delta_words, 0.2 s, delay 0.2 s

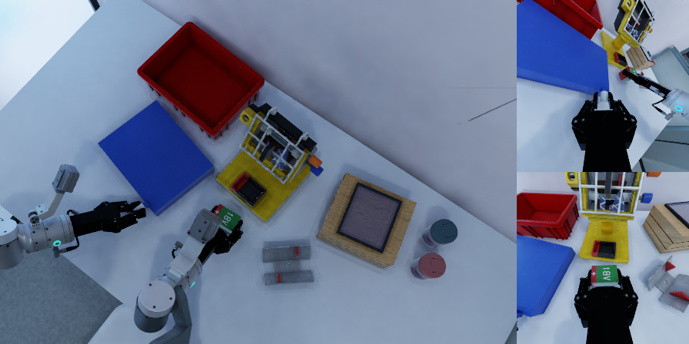R -69 987 194, 43 56 70, 85 0 -52, 54. L -259 989 214, 85 41 34, 53 -57 -63, 24. Camera 1030, 0 96 29, 100 0 0

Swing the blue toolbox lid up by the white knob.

R left 1 down 9 near 1 tipaway 0 close 41 L right 0 tipaway 0 close 1
